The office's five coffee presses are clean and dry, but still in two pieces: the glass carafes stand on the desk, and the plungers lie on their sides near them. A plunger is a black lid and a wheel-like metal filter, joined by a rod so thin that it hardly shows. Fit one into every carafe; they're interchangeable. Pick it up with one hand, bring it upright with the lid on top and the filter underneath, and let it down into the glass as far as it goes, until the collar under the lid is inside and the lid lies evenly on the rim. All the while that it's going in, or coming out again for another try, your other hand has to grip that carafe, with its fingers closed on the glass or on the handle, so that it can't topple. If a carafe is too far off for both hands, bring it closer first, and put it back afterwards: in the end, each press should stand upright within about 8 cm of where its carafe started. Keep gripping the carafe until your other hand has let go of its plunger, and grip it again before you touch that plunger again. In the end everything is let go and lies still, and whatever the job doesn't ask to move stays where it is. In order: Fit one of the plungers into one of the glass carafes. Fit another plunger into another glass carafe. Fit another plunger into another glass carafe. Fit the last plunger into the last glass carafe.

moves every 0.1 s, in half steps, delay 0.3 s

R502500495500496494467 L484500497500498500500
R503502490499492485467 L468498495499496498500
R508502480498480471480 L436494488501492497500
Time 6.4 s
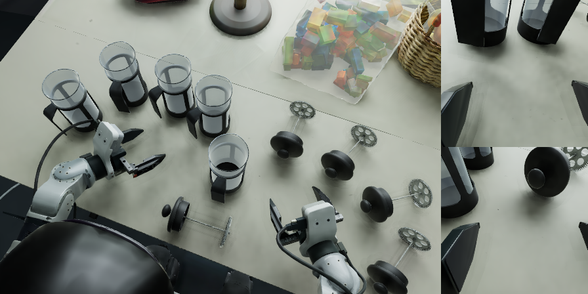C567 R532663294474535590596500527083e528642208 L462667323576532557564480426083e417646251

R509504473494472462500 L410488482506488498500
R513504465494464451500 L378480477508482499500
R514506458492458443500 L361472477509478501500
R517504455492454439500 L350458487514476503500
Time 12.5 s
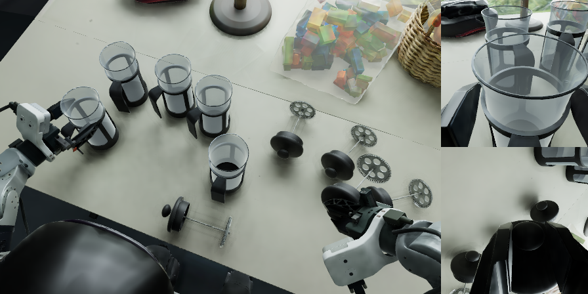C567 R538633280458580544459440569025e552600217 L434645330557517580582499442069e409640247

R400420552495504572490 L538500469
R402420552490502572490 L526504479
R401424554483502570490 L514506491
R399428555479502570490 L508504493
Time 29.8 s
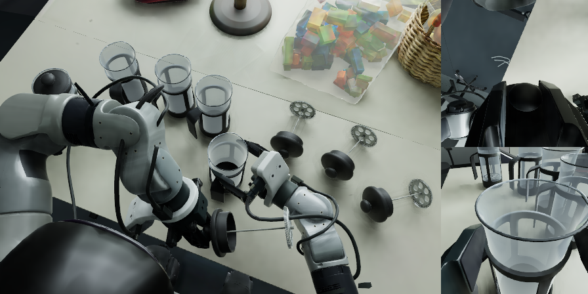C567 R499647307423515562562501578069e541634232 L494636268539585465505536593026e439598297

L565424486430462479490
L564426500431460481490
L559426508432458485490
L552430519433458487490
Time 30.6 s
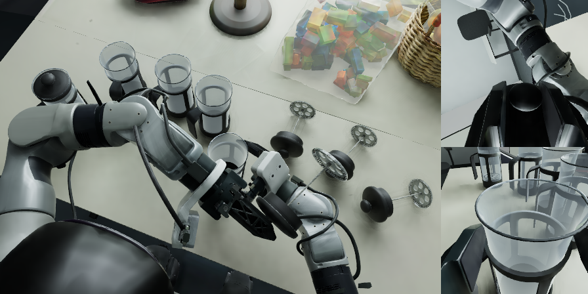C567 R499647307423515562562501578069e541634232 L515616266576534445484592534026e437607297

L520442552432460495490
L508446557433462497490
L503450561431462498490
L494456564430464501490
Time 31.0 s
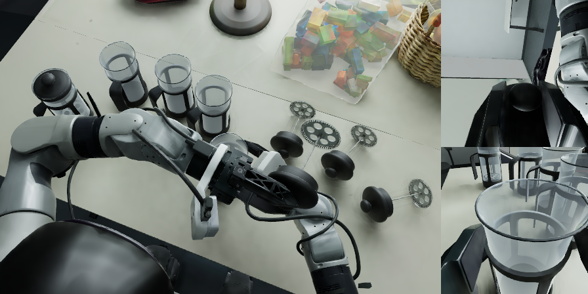C567 R499647307423515562562501578069e541634232 L521608273590512458482598490026e434612296

L488460564430466501490
L479468563430466501490
L474474561430468501490
L466482558429470503490
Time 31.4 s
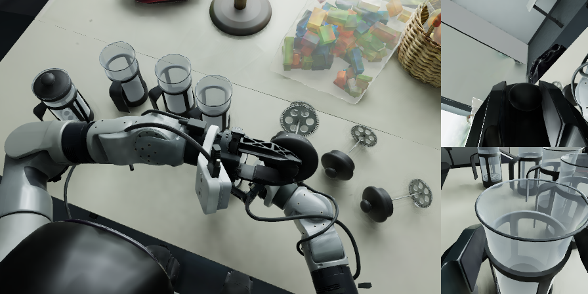C567 R499647307423515562562501578069e541634232 L522602284597500478488584447026e431614295

L461488555429474503490
L454496549431476504490e469506486
L451502542431476504490e468506484
L452504533441480503490
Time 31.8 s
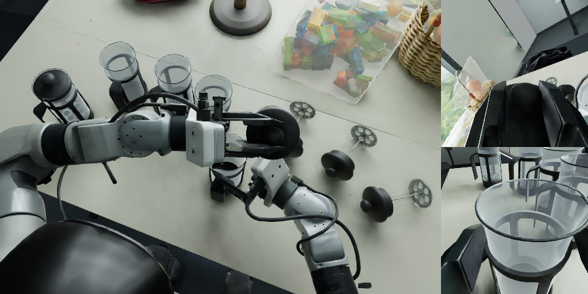C567 R499647307423515562562501578069e541634232 L517600296600499499500553415026e426614293

L456504525450482504490
L468500516462488501490
L476498509473492502490
L486494503487496499490
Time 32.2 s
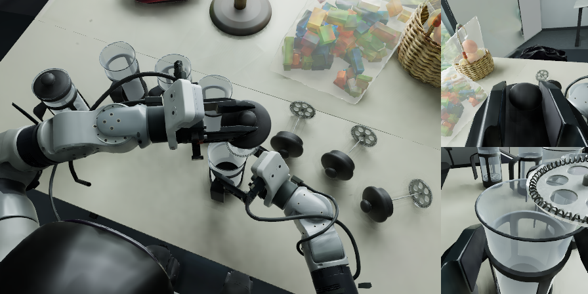C567 R499647307423515562562501578069e541634232 L509603304599506513512515402026e420615291

L491492503
L496490501
L496488501
L496488501
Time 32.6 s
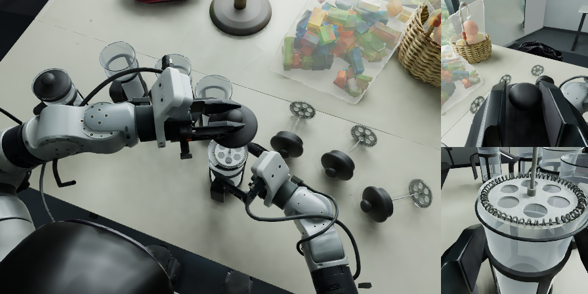C567 R499647307423515562562501578069e541634232 L505605305598511516517500401026e417614289

L496488501
L498490501
L500494500
hold
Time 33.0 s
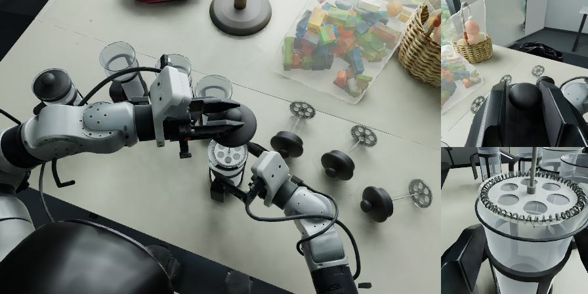C567 R499647307423515562562501578069e541634232 L505604305598510517517500402026e417614289

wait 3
L496506500
L490512502
L492518501
L496516501
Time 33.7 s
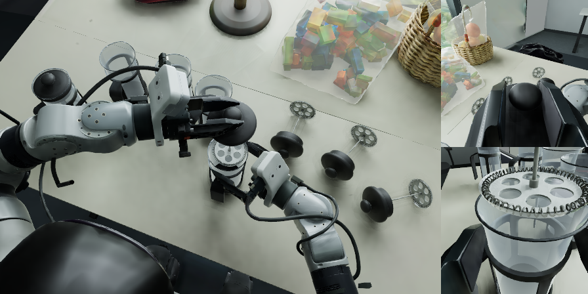C567 R499647307423515562562501578069e541634232 L505604306598509517518500402026e417614289

L500522500
L501528497
L501540497
L501546497
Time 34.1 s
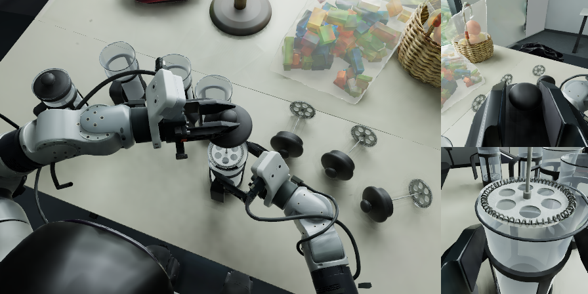C567 R499647307423515562562501578069e541634232 L503606306598509518518499402026e415615287

L501556497
L503562497
L503566497
L502566499
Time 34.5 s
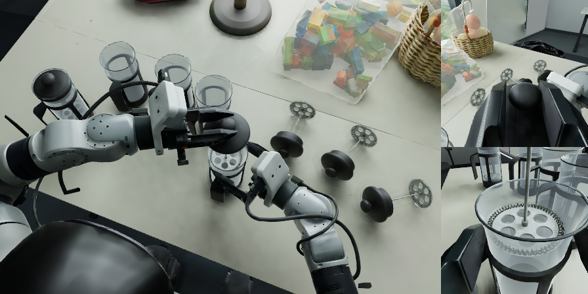C567 R499647307423515562562501578069e541634232 L503614306598509518518499402026e415620285

L501560497
L501554497
L502544495
L502536495
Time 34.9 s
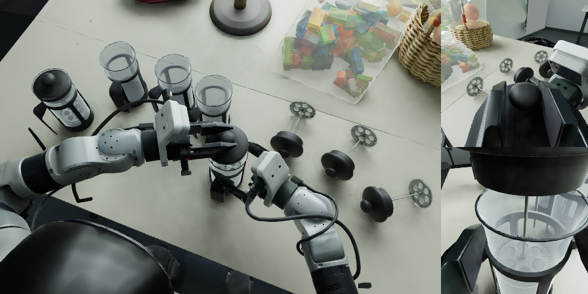C567 R499647307423515562562501578069e541634232 L503625306598509518518498402026e414626282

L502528493
L502524493
L502516493
L504510492
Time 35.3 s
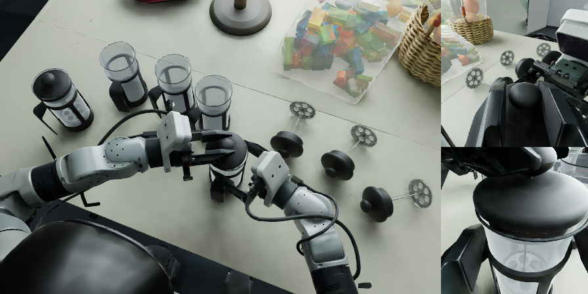C567 R499647307423515562562501578069e541634232 L503632306598509519519499402026e415629280

L504506492
L504504492
L502504493
L502504493
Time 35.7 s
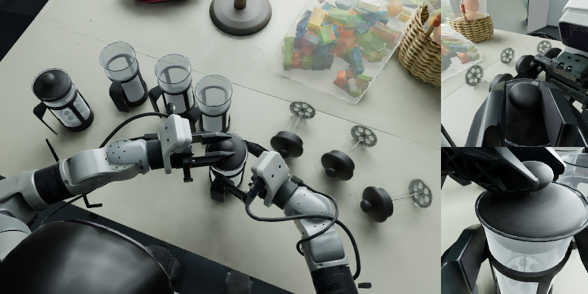C567 R499647307423515562562501578069e541634232 L503634306598509518519500402026e415630279

L502502493
L502504493
L502502493
L501502497
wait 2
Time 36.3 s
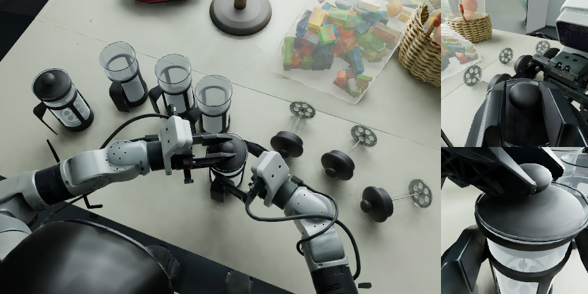C567 R499647307423515562562501578069e541634232 L504634306598509518518500402026e415630279

hold
L498500501500500500525
L498500501500500500525
L496486500499500498520
L491472499
L481458501
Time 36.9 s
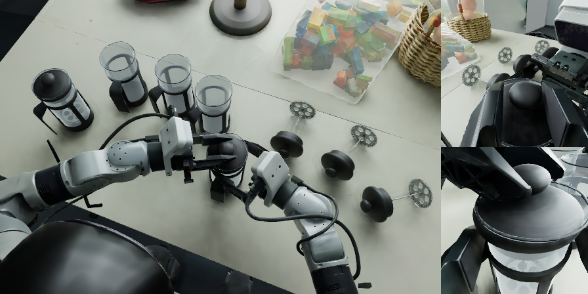C567 R499647307423515562562501578069e541634232 L504634305598509518518499402038e415630279

L474450503502496499500
L464458530504480499500
L458470554504466500500
R502494499 L452494582504450500534
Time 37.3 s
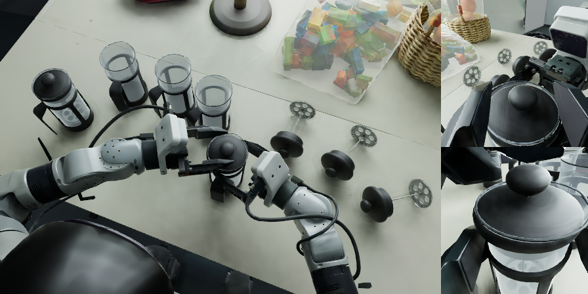C567 R499647307423515562562501578069e541634232 L501631305598510517517500402050e413628279

R502488499 L448510596507438502534
R506486500 L449534594504432500520
R510482498 L452550588503430501500
R516482498 L468564557499438503500
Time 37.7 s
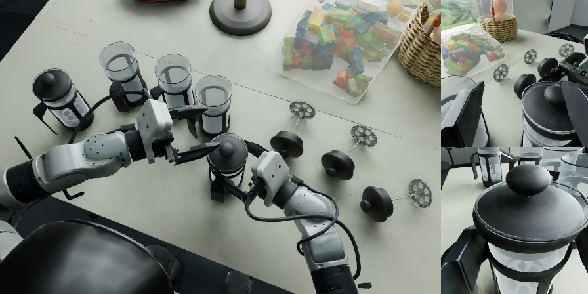C567 R499647307423515561562501578069e542633232 L494628315592511538538501408071e410625277

R518482496 L481570530497446503500
R518486497 L492556507497462503500
R519490499505500502490 L497542499497474503500
R515494501505500502490 L497520499499488503500
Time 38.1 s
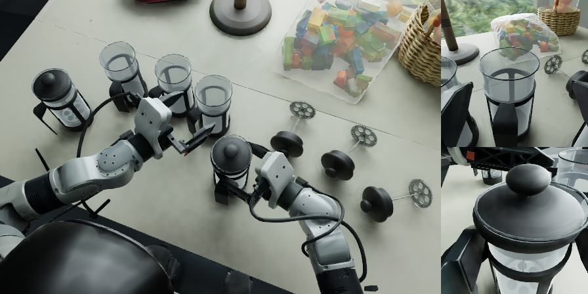C567 R501646306423518561562502578069e543632231 L488638327570512570571500430083e413632275

R511498500 L497510499
R507502502 L496504501e504508492
R506504504 Le504508492
R503504503503502501516 L499498503
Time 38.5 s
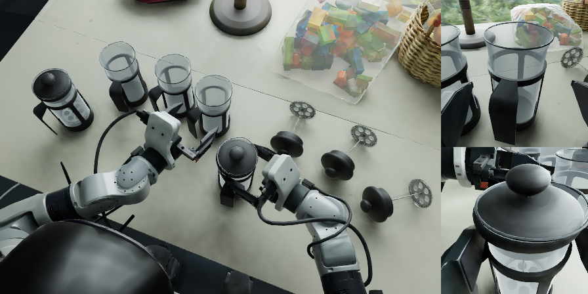C567 R503647305422517560561501579069e543632230 L488644327559515579580499440083e417638272

R503502503500502500516 L498496501
R501502502500502500512
hold
hold
